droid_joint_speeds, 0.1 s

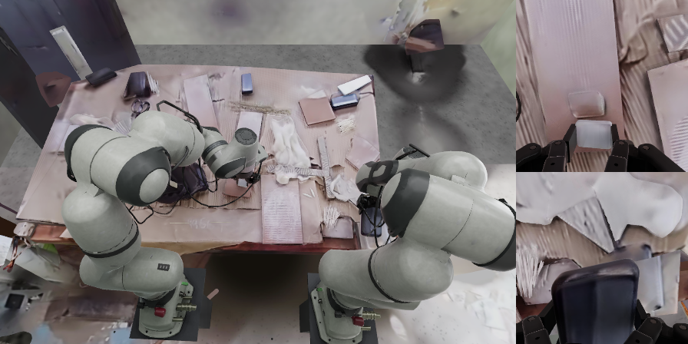R joints -13 -6 -13 -160 -4 145 -15, 295 -453 74, -15 4 -99, -16 -99 -2, 80. L joints -2 12 -29 -141 25 151 -42, 418 58 70, 9 6 -99, -19 -98 -7, 40. Camera -145 -18 1109, 51 1 -86, 4 -100 1

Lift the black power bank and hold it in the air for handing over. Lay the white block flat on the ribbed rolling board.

[0.08, -0.11, -0.05, 0.26, 0.40, -0.47, -0.35, 0.56, -0.12, 0.06, -0.06, 0.06, 0.05, -0.03, 0.00, 1.00]
